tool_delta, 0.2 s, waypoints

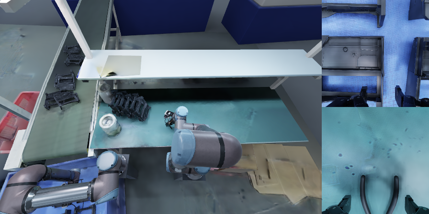R 128 1012 470, -9 98 19, -90 0 -45, 88. L -758 1455 -31, -3 99 14, -98 0 -19, 50. Camera 1032, 2 85 53, 100 -2 0

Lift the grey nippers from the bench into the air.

R501501507500500500460 L496499476500500500501
